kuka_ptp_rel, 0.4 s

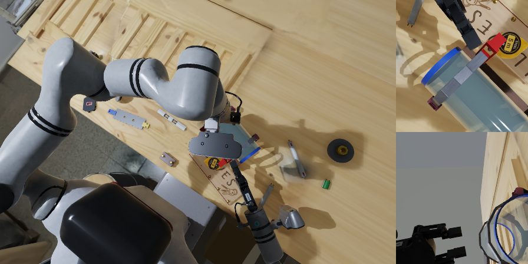R joints -24 107 -95 -88 -53 -71 157, 272 -120 143, 58 82 1, 1 0 -100, 12. L joints -102 -93 117 59 100 100 -95, 363 -36 201, 15 -9 -98, -41 90 -14, 40. Camera 228 -95 763, 11 19 -97, 54 -84 -10

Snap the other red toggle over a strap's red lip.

R: PTP_REL {A1 0.08, A2 -0.34, A3 0.10, A4 0.15, A5 0.23, A6 -0.32, A7 0.17}
R: GRIP(16.5)
L: GRIP(39.7)
